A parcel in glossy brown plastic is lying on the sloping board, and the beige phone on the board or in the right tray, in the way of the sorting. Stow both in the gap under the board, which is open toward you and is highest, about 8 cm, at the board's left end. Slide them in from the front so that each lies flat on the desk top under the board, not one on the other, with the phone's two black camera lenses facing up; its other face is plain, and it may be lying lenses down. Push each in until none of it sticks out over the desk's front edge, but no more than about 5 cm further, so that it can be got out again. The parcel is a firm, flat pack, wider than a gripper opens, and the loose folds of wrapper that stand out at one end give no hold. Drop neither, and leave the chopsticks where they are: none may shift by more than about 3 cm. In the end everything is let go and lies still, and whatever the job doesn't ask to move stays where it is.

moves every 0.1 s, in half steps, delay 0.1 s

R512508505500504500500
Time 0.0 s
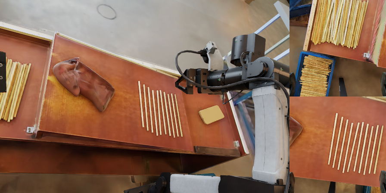C548 R591605348485590542595502530098 L461605309491590542596497528098

R523514508500508500500
R545528516498516502500
R560536522500522502500
R556534523502520502500
R556536527502520502500
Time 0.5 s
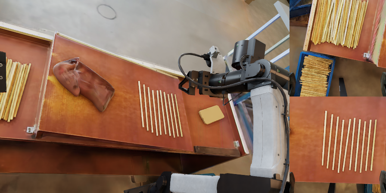C548 R600611350490591541598502518098 L461605309491590542596497528098

R558534529504520502500
R565538534504524502500
R546530526502516502500
R546530528502516502500
R553532531502520502500
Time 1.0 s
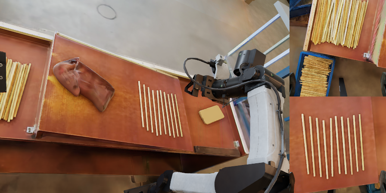C548 R611617355496591542600502505098 L461605309491590542596497528098

R567542532502526504500
R550536525500520504500
R550534527502520502500
R556534529502522502500
R571542531502528502500
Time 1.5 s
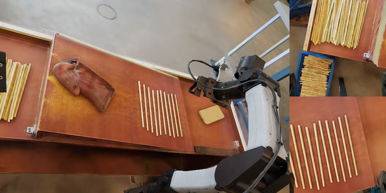C548 R622624359501591542600503491098 L461605309491590542596497528098

R556536523500524502500
R554536523500524502500
R558534525502524500500
R574544529500530502500
R556538521500524502500
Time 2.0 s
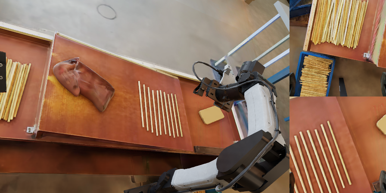C548 R635632365507591541597505474098 L461605309491590542596497528098

R558538521500524502500
R562534524502526500500
R574542529500530500500
R558532523500524500500
R560526528502524498500
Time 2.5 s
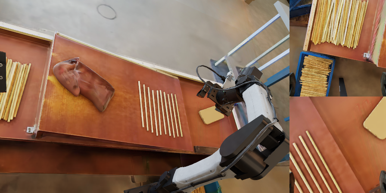C548 R645641368511592537592505461098 L461605309491590542596497528098

R567516532506526499500
R583522538506532497500
R566520528504526498500
R564524526502526498500
R568522528502528498500
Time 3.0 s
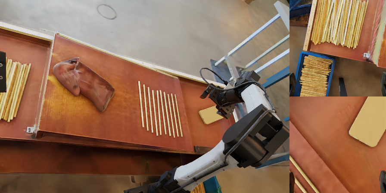C548 R656648373515593535585505448098 L461605309491590542596497528098

R583526536502532498500
R566522524502526498500
R564524522502526498500
R566524522502528498500
R583528532502532498500
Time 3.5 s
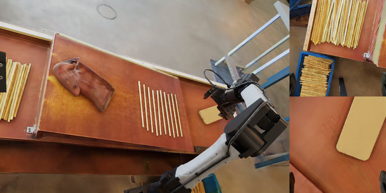C548 R667655378520593531576505436098 L461605309491590542596497528098

R566524522500526498500
R565526518498526498500
R563522518498526500500
R568522522500526498500
R555526509498524502500
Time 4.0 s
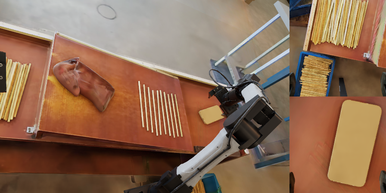C548 R681660385526592529566506425098 L461605309491590542596497528098

R542526500496522504500
R536520499496518502500
R532516501496516502500
R528516499494514501500
R524516496494514501500
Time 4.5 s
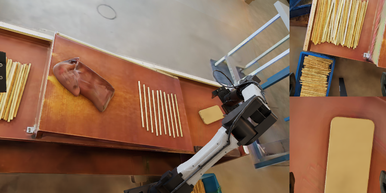C548 R689664388528592527557506418098 L461605309491590542596497528098

R521514494494512501500
R519514492494510501500
R521514494496510502500
R522514496496510502500
R517514493496508502500
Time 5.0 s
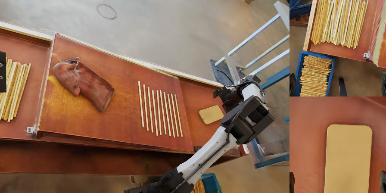C548 R692665389529592525554506416098 L461605309491590542596497528098

R513512491494508501500
R507510489494506501500
R507508491496504502500
R507508491496504502500
R507508491
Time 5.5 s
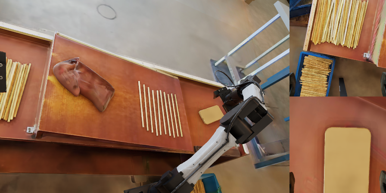C548 R693665389529592524553506415098 L461605309491590542596497528098

R505508490
R505508492
R505508492
R507508493
R507508493
R507508493
R507508493
R507518489494504501500
R505528484494504503500
R504546478489506505500
R502560476489506509500
R500566478487504509500
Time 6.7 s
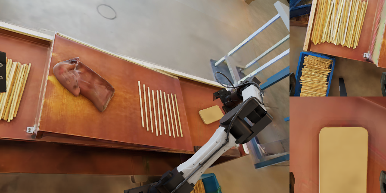C548 R694669387528593521551504414098 L461605309491590542596497528098

R498564482487504509500
R495550488491504507500
R497534494494502503500
R498516496496502502482
R500508498498502500482
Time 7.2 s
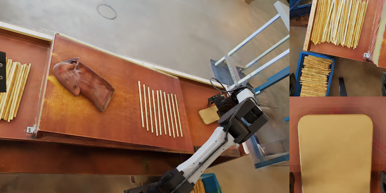C548 R694679385525596516549502413094 L461605309491590542596497528098

R500506498498502500490
R500504498
R500504498
R500504498
R500504498498500500482
R500504500498500500482
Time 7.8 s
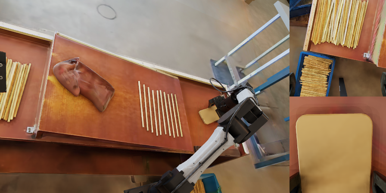C548 R694679385525596516549502413078 L461605309491590542596497528098

R498504500498500500488
R498504500498500500488
R498504500498500500488
R494490497
R492476497
R485450493
R481420492
R477398490
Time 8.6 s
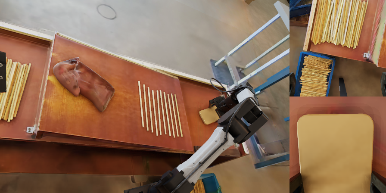C548 R693678384524596514548501412075 L461605309491590542596497528098

R477376492
R482374500507498495490
R487374509511498491490
R491396509511498491490
R491420505509498493490
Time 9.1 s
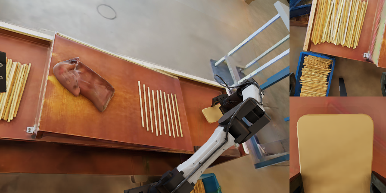C548 R690669382521597511548499412075 L461605309491590542596497528098

R493434505509498493490
R497436510509498491490
R499436512511498491490
R499436512511498491490
R499436512511498491490
R499436512511498491490
R499436512511498491490
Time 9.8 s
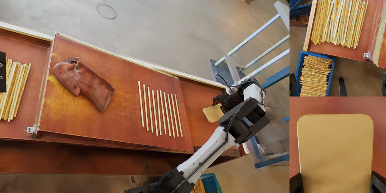C548 R690668381521597510548499412075 L461605309491590542596497528098

R499438510511498491490
R499450508509500493490
R499474506504500496490
R500496502
R500506500
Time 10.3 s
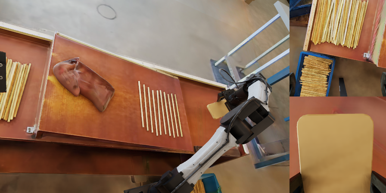C548 R689660383524596515548501412075 L461605309491590542596497528098

R502506502
R502506502
R504506502
R504508502
R502508502
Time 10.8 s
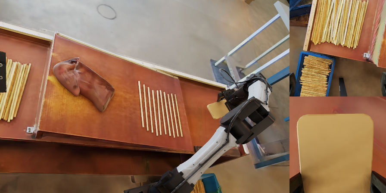C548 R689660382524596515548501412075 L461605309491590542596497528098

R504508502
R504508502
R502508502
R491504505504502500490
R481500508508502501490
R454490516518504502490
R434476524528506505490
R439470531530506503490
R438462539538506503490
R438468541540508506490
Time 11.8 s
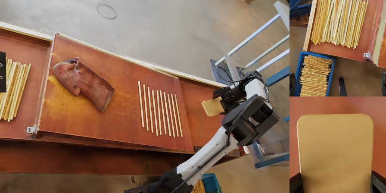C548 R679656383523595521546509412075 L461605309491590542596497528098

R429476534539508508490
R424474537541508510490 L508502503500500496500
R422470539545506510490 L517502508501500492500
R428468540545506510490 L523504510501502488500
R426466537545504510490 L543506518500502478500
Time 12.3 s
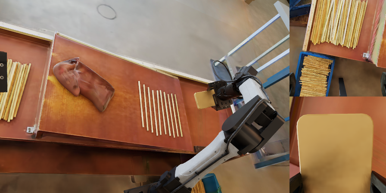C548 R661650385519589540541530414075 L462605310492590543596496527098

R426466539547502512490 L556510523501502468500
R426468537545500514490 L566510526501502464500
R424468535545498516490 L572508525501500462500
R422466535545496516490 L576506525502500458500
R425466533545496516490 L574508525500500458500
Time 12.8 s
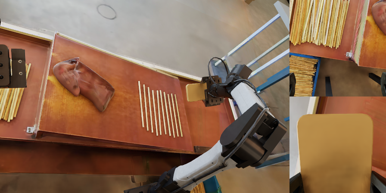C548 R646644386514581558537550422075 L472606315508590544595479525098

R423464531545494516490 L574512525500500456500
R421462531547492518490 L578514527498502456500
R425462529543492518490 L574512527500502458500
R421460527542490520490 L575508533502502458500
R417458527544488522490 L577508535502500456500
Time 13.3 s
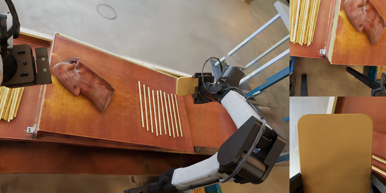C548 R632640386505570571533565432075 L484609319527586543589460523098

R422462523542488522490 L573506533502500458500
R418460519542486524490 L573504535502500456500
R416458518542484524490 L575504537504500456500
R420456517540484524490 L571502535504502458500
R416454514540480526490 L575502537504502456500
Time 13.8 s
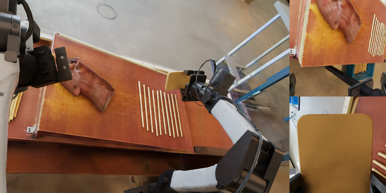C548 R616637385493558581527580446075 L497612324546578543578441522098

R415452510540480526490 L575496539504502454500
R419456509536480525490 L571498537504502458500
R415456504536478525490 L573496537504502456500
R413454502536476527490 L575496539504502454500
R420456499534476525490 L569494534504502458500
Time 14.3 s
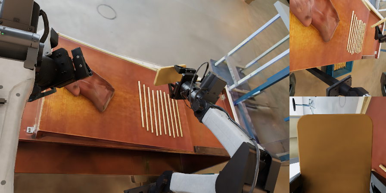C548 R601633383477544587519590460075 L510615329563565542563425522098

R416454494532474527490 L571490537506502456500
R413450490531472529490 L575488541508502455500
R419454489530474527490 L569488536508504459500
R415454484529470529490 L569484536508504457500
R415454480529470531490 L569480540508504457500
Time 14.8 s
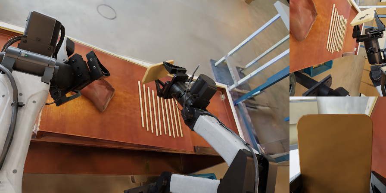C548 R584630379458530586507595470075 L524618335578547542542412521098

R423456481528472527490 L561484536508504461500
R422454477526470526490 L559482534507504463500
R426454477524470526490 L549478531509504467500
R430458475522470526490 L546478526509504469500
R448468481518476520490 L532480521508504477500
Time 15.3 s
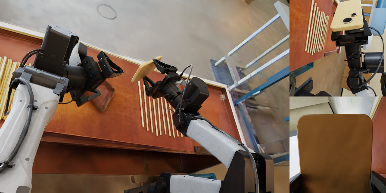C548 R572627375443518580497597476075 L534619339585532542526406520098

R457476484517480516490 L527482516508504481500
R461482486513482513490 L521482512507504485500
R463488485513482513490 L521486508505504486500
R465490485511482511490 L520492506503504488500
R471492487511484509490 L516494503503504490500
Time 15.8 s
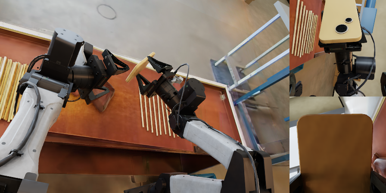C548 R565624372435510575491597478075 L538618342587523542517403518098

R475490490511488509490 L514496503503504492500
R477492490511488509490 L514496503503504492500
R477494490511488507490 L514498503503504492500
R477494490511488507490 L516500501503504490500
R481494492512490505490 L512500501503504492500
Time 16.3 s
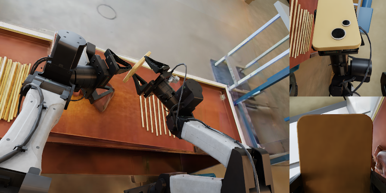C548 R561623370431507572487597478075 L540618343588520543513402518098

R487496493512490505490 L510498501503504494500
R490498495510492503490 L506496501502504496500
R492498497510494503490 L506496499502504496500
R494498497510494503490 L506496499502504498500
R494498497510494503490 L506498499502504498500
